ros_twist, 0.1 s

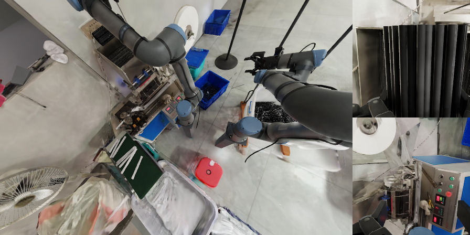R 390 -105 1001, 23 87 -44, -11 -42 -90, 88. L 310 811 1249, 10 31 -94, -28 -90 -33, 74. Camera -305 32 1575, 30 29 -91, 36 -92 -18

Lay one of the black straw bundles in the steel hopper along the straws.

right_twist: {linear: {x: 0.000, y: 0.000, z: 0.000}, angular: {x: 0.00, y: 0.00, z: 0.00}}
right_gripper: {position: 0.087}
left_twist: {linear: {x: -0.005, y: 0.006, z: -0.004}, angular: {x: -0.01, y: 0.00, z: -0.04}}
left_gripper: {position: 0.034}
